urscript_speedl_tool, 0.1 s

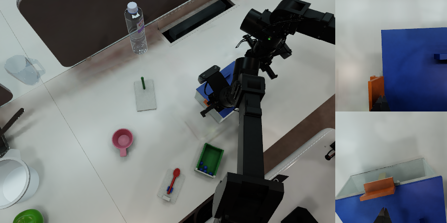R 288 664 420, 0 100 -1, 37 -1 -93, 0. L 150 673 304, -25 92 31, 80 2 59, 0. Camera 772, 0 93 37, 100 0 0

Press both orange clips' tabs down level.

speedl(in_tool([0.044, -0.014, 0.028, 0.00, 0.00, 0.00]), a=5) # right
rq_move(255) # right
speedl(in_tool([-0.016, -0.045, 0.021, 0.00, 0.00, 0.00]), a=5) # left
rq_move(255) # left
